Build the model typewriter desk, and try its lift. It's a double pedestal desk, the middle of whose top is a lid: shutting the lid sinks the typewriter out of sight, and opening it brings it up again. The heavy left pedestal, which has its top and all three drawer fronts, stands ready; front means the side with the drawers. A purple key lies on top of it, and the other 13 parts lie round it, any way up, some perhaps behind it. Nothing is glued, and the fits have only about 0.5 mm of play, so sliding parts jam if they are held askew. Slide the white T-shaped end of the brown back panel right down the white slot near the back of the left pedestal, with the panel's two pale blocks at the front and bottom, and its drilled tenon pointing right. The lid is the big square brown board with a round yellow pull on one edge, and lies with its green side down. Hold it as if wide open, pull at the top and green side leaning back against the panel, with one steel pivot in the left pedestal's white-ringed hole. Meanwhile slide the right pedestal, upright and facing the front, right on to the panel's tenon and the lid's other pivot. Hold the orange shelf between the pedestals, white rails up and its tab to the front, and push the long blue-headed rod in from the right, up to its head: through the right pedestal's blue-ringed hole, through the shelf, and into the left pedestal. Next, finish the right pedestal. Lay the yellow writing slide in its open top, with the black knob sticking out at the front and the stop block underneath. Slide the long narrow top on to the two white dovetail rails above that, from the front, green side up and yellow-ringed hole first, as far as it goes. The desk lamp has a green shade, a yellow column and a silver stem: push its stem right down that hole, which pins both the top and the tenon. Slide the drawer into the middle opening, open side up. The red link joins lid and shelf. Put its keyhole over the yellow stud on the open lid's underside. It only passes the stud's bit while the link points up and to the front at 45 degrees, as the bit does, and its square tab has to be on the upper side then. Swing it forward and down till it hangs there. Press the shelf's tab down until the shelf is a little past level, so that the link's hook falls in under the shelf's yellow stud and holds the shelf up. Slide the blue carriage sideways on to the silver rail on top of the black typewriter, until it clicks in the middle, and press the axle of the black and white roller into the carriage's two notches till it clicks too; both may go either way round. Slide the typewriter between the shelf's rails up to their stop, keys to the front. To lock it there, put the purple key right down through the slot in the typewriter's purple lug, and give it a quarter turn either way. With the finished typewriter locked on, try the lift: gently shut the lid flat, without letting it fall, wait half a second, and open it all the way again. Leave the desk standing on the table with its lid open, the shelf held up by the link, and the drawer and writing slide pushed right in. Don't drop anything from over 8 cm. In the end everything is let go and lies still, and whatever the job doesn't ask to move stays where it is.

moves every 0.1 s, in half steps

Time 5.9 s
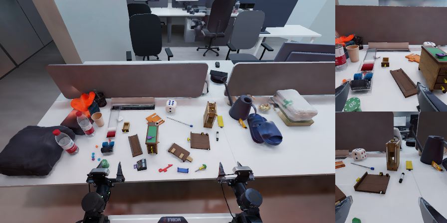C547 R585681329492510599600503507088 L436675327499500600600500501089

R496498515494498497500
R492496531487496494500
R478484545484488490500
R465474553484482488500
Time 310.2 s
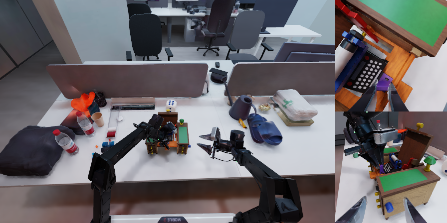C547 R548673359408521534534500594048 L506691367546586525552497414017

L502502498504544501490
L502502498504544501490
L502502498504544501490
L502502498503546504490
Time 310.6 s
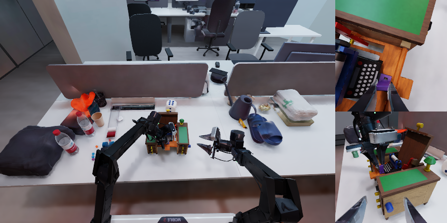C547 R548673359408521534534500594048 L506691366552585510524497403017

L502502500505542503490
L502502498505540503490
L502502498504530501490
L502502498502522502490
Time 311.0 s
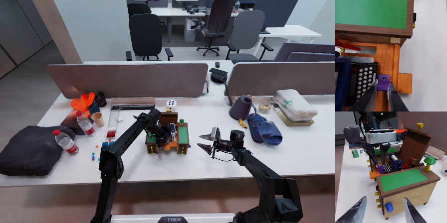C547 R548673359408521534534500594048 L506691366553585500503498400017

L502502500502512502490
L500502500502506502490
hold
hold
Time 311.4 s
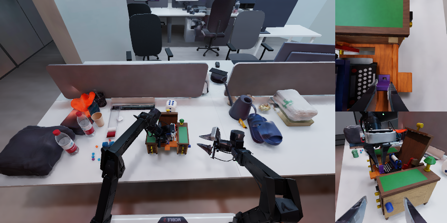C547 R548673359408521534534500594048 L506691365553585498500498400017

L502502500502502502514
L502502500500502502511
L500500500500500502508
L500494498
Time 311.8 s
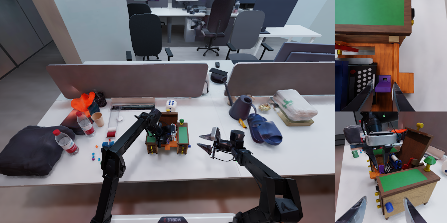C547 R548673359408521534534500594048 L506692366552585498499499400027

L500494498
L500494498
R490494503495506497500 L488476498500500498500
R483488508493512493500 L476456499499500496500
R468474517490522487500 L469444498502492488500
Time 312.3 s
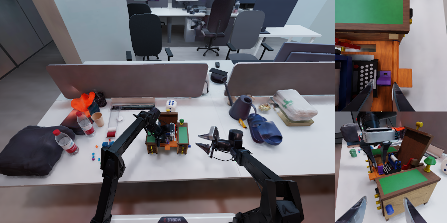C547 R546672359410525537538501592048 L503689366552585499500499400027

R459466524488528484500 L473444496505484481500
R448460529487536482496 L475444497508476473500
R446460534487540482500 L478442499510474468500
R447462538490542483494 L472442500511472466500
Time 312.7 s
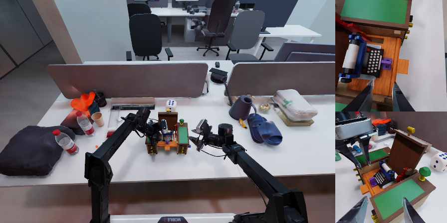C547 R535664364423537551555500583045 L496681365562578511515503401027

R451462539492542487500 L469444498511472466500
R470478528495532493500 L482458498509482475500
R472480528495534495500 L479460495509482475506
R462474535497538494500 L470462488510480470506
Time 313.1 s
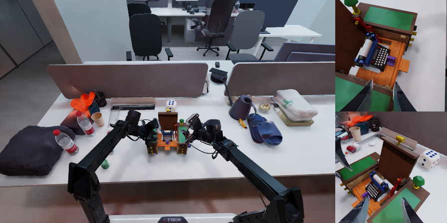C547 R526658369437543564571498571042 L491675363569568525530505405031

R469474526500528498500 L479464493509486475500
R474476530502532500495 L475462491512484472505
R467474537504540499495 L465470479512482468505
R453468541506546503500 L454466472515478464508
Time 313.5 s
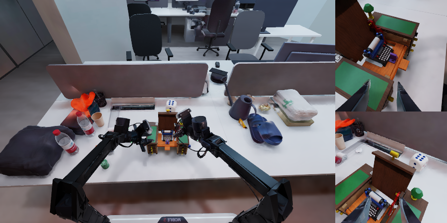C547 R519654374449543574581496558038 L485671360574557536541504409037

R459470542507546505500 L450464473517478463506
R468476545509548507500 L449474467519480463510
R473478542509544507500 L451480464519484463507
R486484528507532507500 L469482478515490474500
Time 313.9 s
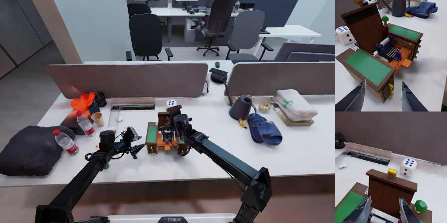C547 R510651380469539587593496536038 L474669354576537553556503417048

R493486525507528507500 L477482481513494480500
R494488527509528507500 L477490477514494482500
R491492525509526507500 L477494477512496482500
R493492519507520505500 L482492484510498486500
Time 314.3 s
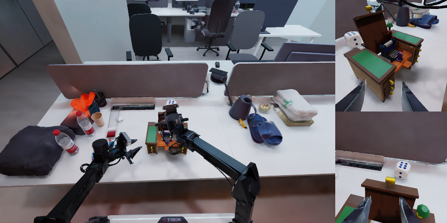C547 R507651385482535592598497520038 L468669350576525560561501421048

R498490518507520507500 L488490487511500488500
R500492518507520507500 L492492487509500491500
R500498516507518505500 L492492489507500493500
R500498516507518505500 L493492491507500495500
